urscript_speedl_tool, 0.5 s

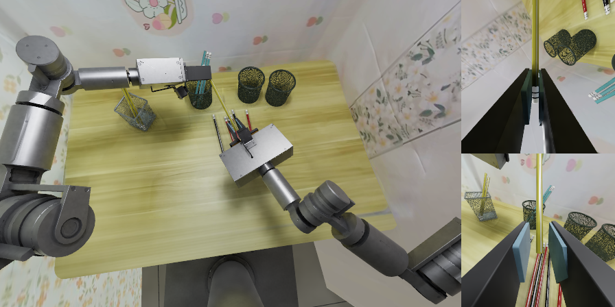R 28 495 232, -44 34 83, 85 -14 50, 19. L -49 407 332, 91 27 31, -40 79 48, 6. Camera 640, 3 95 30, 100 -3 0

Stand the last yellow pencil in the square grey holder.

speedl(in_tool([0.026, -0.002, -0.042, 0.00, 0.00, 0.00]), a=5) # right
rq_move(195) # right
speedl(in_tool([-0.031, -0.017, -0.017, 0.00, 0.00, 0.00]), a=5) # left
rq_move(255) # left
